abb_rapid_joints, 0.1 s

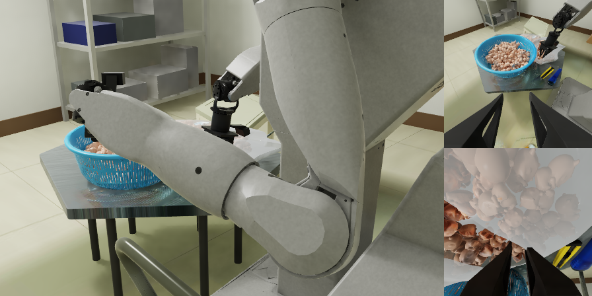R joints -67 -46 110 103 130 48 -11, 442 -101 29, 5 18 -98, -97 23 -1, 22. L joints -32 20 26 -130 0 30 68, 358 290 240, 55 -65 -53, -76 -65 0, 46. Camera -439 855 571, 62 -69 -36, -75 -66 -1
T_ROB_R: MoveAbsJ [-66.5,-46.0,109.6,103.1,130.2,48.1,-10.7], vmax, fine, tool0;
T_ROB_R: g_MoveTo 22.2;
T_ROB_L: MoveAbsJ [-31.5,20.3,26.0,-130.0,0.3,30.3,67.6], vmax, fine, tool0;
T_ROB_L: g_MoveTo 46.3;

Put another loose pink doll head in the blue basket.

T_ROB_R: MoveAbsJ [-66.3,-48.6,106.1,106.8,125.6,50.6,-7.5], vmax, fine, tool0;
T_ROB_R: g_MoveTo 16.6;
T_ROB_L: g_MoveTo 47.3;
